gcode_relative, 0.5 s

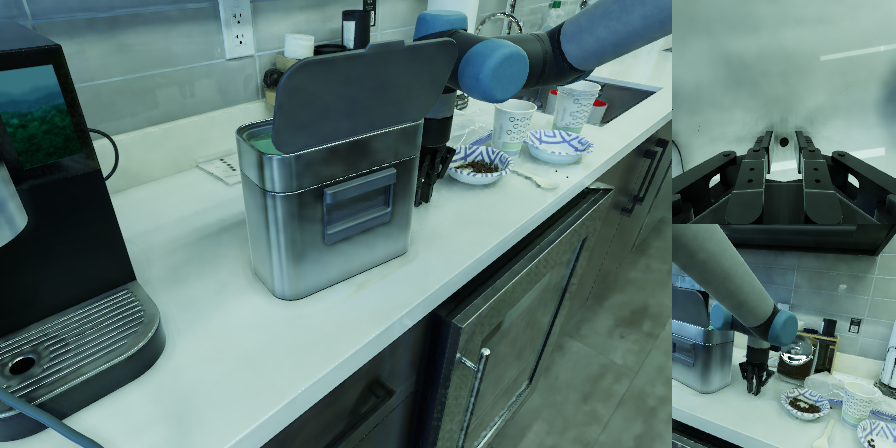R 653 76 21, 0 0 -100, 12 -99 0, 20. Camera 98 535 405, 75 -38 -54, -46 -89 0

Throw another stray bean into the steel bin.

G91 G1 X0.3 Y0.2 Z0.1 A0.0 B0.0 C-0.3 S0.2
